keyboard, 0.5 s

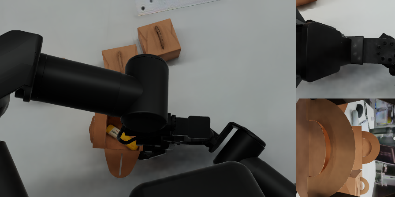R -50 1007 81, -95 31 6, 6 -1 100, 93. L 3 916 78, 0 100 -1, -4 0 -100, 68. Camera 1050, 0 98 17, 100 0 0

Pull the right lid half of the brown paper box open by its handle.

R> x5 L> d6 f2 s2 x6
